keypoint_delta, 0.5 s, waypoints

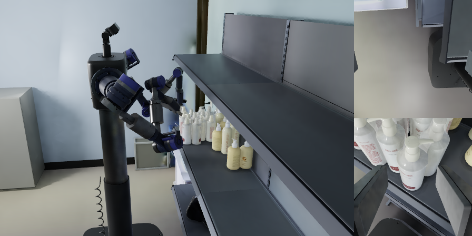R 7 644 1854, 52 70 49, 68 0 -73, 40. L 14 773 2259, -1 100 -1, 10 -1 -99, 90. Camera 870, 0 34 94, 100 0 0

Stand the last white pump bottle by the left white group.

R498496497499500499499499499 L500500500
